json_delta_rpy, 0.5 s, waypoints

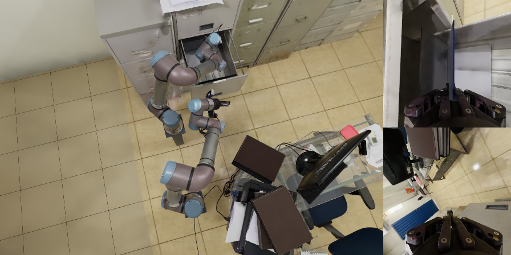R 403 293 1041, 82 7 -57, -52 52 -68, 1. L 410 847 906, -1 47 -88, 2 -88 -47, 12. Camera 39 -107 2306, 6 23 -97, 97 -26 0

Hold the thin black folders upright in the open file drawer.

{"right": {"position": {"x": 0.2, "y": -0.5, "z": 0.4}, "rotation": {"roll": 0.1, "pitch": 0.0, "yaw": 0.0}, "grip": 0.00}, "left": {"position": {"x": -0.4, "y": -2.1, "z": 19.5}, "rotation": {"roll": -0.2, "pitch": 0.1, "yaw": 0.0}, "grip": 0.01}}
